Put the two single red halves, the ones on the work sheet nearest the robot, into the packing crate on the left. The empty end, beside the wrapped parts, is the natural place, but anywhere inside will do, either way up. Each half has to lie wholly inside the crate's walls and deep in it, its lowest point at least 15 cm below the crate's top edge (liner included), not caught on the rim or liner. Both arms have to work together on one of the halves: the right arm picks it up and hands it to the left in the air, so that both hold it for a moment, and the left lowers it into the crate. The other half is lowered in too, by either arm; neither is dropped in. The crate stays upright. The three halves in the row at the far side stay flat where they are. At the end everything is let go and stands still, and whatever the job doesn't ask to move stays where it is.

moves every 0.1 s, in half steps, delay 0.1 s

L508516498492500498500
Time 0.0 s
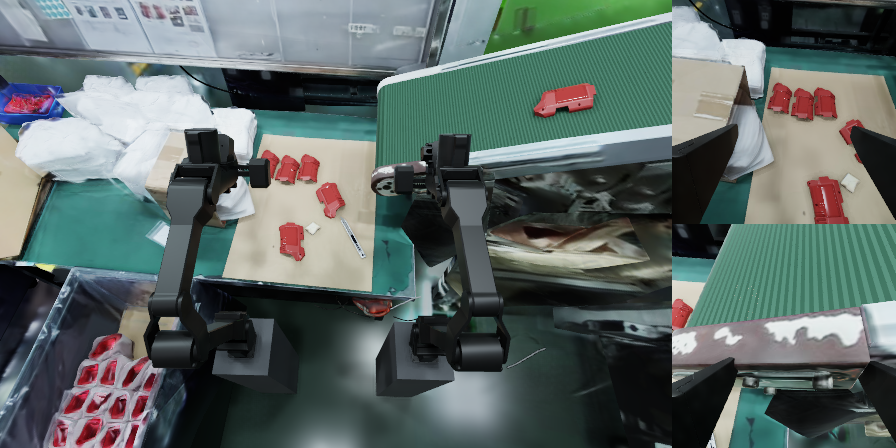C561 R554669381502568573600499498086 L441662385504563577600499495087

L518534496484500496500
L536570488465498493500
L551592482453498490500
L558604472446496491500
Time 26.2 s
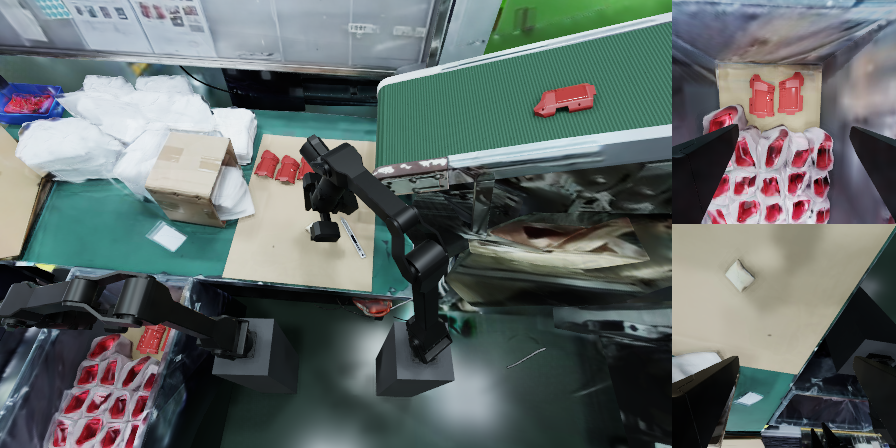C561 R481693361462592491518498402086 L358716309505597522599497490086

hold
hold
hold
hold
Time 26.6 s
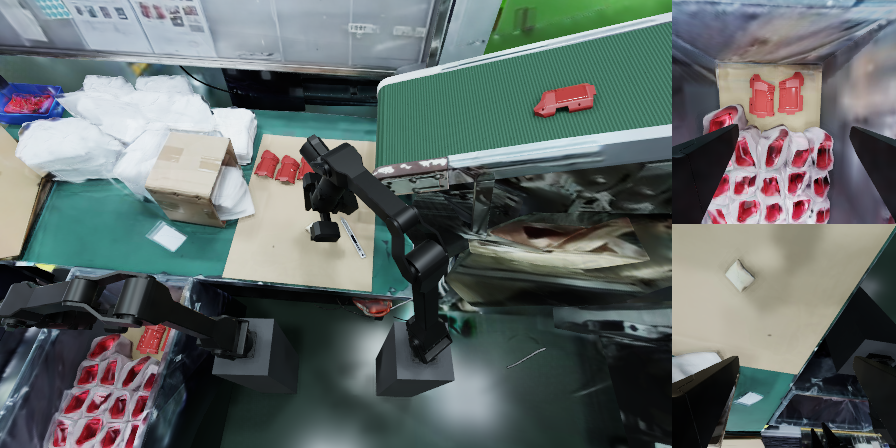C561 R481693361462592491518498402086 L358716309505597522599497490086

hold
hold
hold
hold
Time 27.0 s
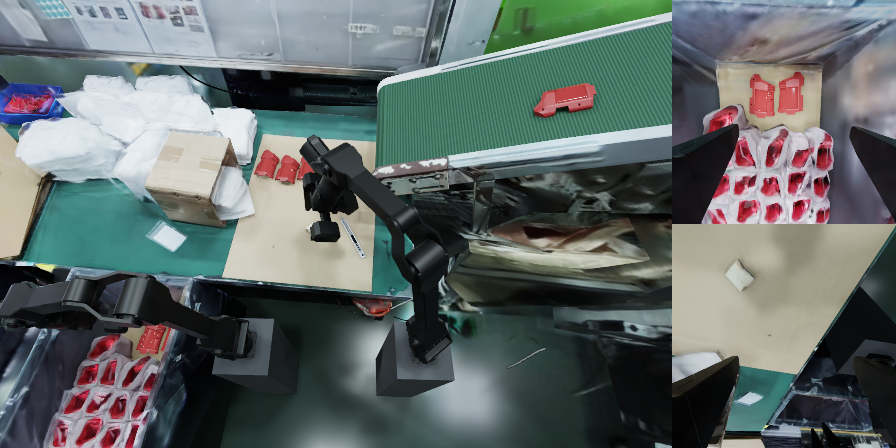C561 R481693361462592491518498402086 L358716309505597522599497490086

hold
hold
hold
hold
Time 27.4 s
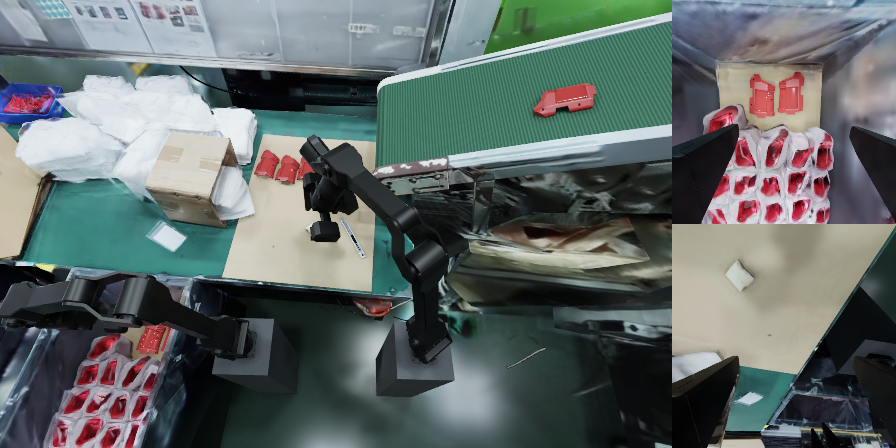C561 R481693361462592491518498402086 L358716309505597522599497490086

done
